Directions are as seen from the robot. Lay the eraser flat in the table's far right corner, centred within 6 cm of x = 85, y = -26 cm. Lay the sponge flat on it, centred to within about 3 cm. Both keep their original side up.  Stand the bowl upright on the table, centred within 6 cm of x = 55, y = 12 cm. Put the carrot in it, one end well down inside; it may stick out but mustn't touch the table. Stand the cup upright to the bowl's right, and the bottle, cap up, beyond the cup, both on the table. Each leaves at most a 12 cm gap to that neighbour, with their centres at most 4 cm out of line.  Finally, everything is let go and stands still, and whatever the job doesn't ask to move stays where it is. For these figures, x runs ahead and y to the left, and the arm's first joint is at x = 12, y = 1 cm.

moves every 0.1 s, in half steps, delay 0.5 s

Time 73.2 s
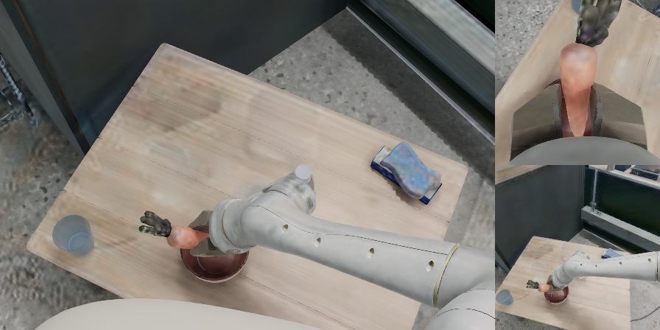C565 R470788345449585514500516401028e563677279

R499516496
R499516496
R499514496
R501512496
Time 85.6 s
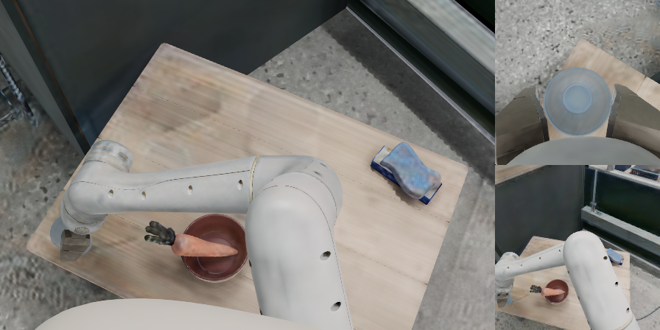C565 R404801352459591497510501401075e512693323

R501494504
R500496502
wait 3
R525466511e522482485
R596380532500504498490e580438443
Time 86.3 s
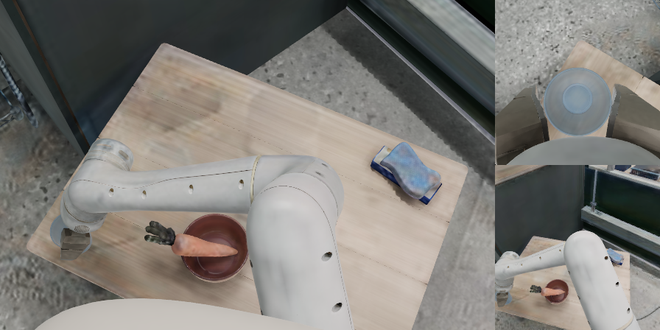C565 R404800352459591497510501401075e513692322

R680280541504510497490e643388379
R631338535506510499490e603418406
R651314502506506499490e603410371
R689268437e612390318
R640328474506506501490e579418357
R608368458506502499490e548438376
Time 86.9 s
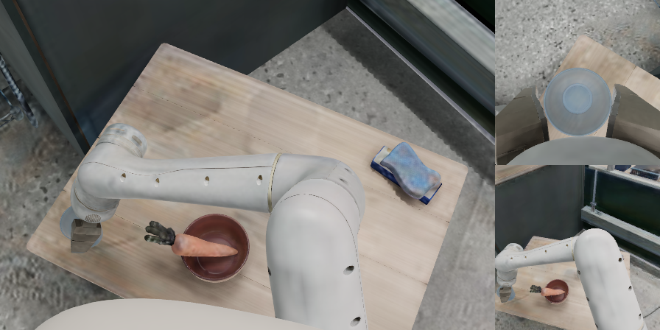C565 R416784354461592495511499401075e522686315

R581398439502494498490e532454398
R552434475e519470433
R513486495
hold
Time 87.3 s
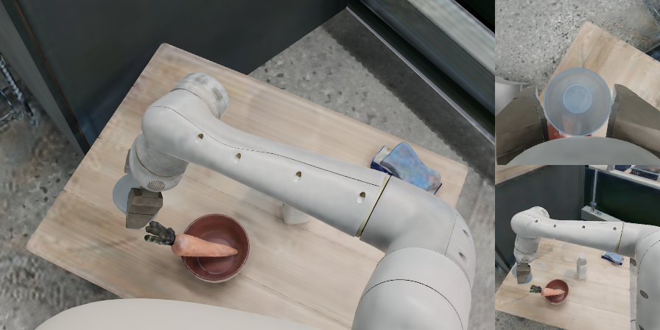C565 R449744350461592497509500400075e544666288

hold
hold
R524530509e511510504
R586606532498502500490e540536506
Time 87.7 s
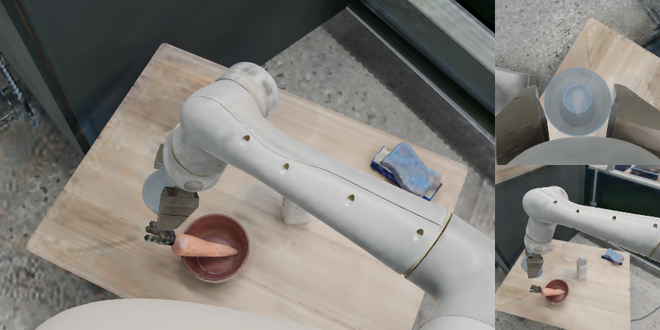C565 R462728343462593498510502401075e550659271

R665700540e578568505
R719764513494506501490e607594493
R643672492494506501490e571564490
R631664461494504501490e569566478
R629680443499498504490e576576470
R619662431493504504490e567568468
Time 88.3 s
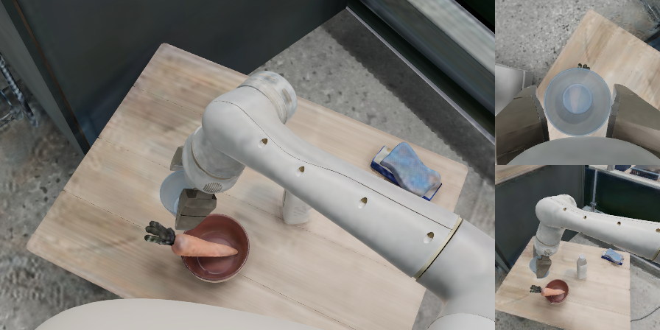C565 R472741347461592499512504401075e555663271

R548568466496504503490e529530484
R511516492
hold
hold
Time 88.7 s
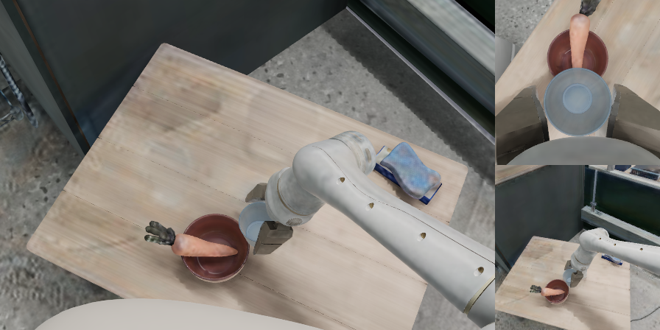C565 R503781345460592498512504401075e570676269

hold
R502508500
R502514500
R502518500
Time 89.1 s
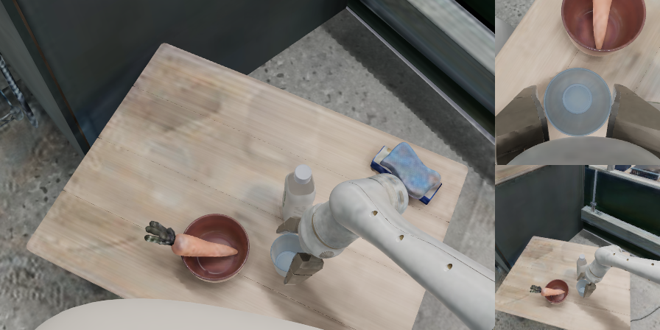C565 R514795338459591497510501401075e577683266

R502518500
R500516500
R498516498
R498514498
R498512498
R498512500
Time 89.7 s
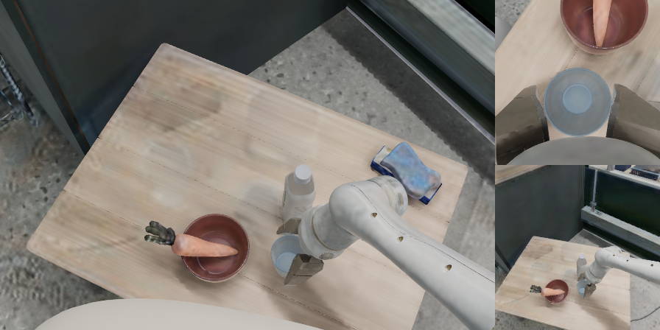C565 R514797339459591497510502401075e577684267

R498512500
R498510500
R500510500
R500510500
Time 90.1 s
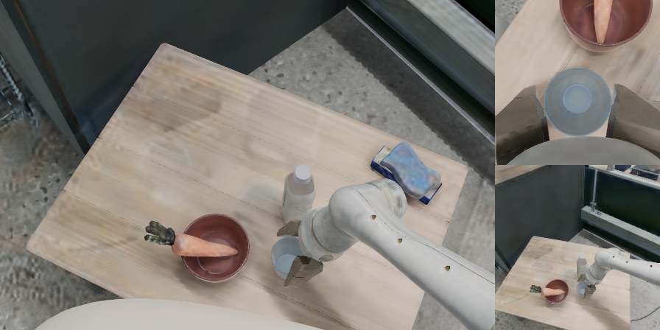C565 R514800338459591497510502401075e578686267

R498510500
R498510500
R498510498
R498510498
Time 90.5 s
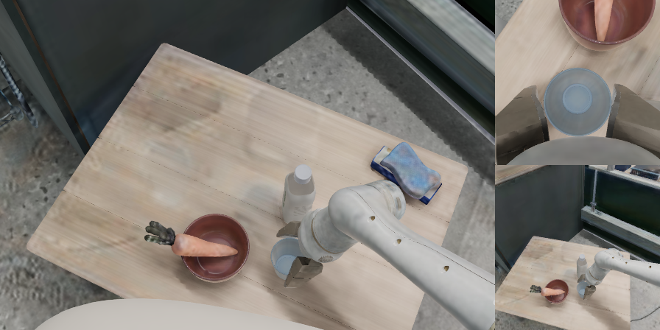C565 R514801339459591497510502401075e578687268

R498510500
R498508500
R498506500
hold
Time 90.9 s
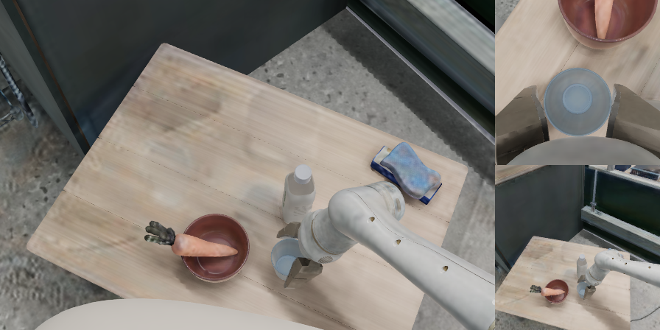C565 R514803339459591497510502400075e578687269

hold
hold
hold
R500500500500500500516
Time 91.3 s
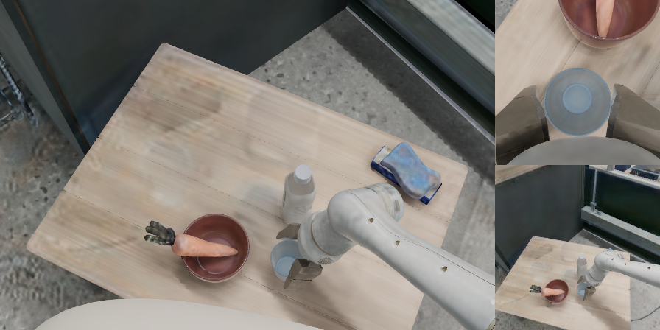C565 R514804338459591497510502401075e578688269

R500500500500500500516
R500500500500500500513
hold
hold
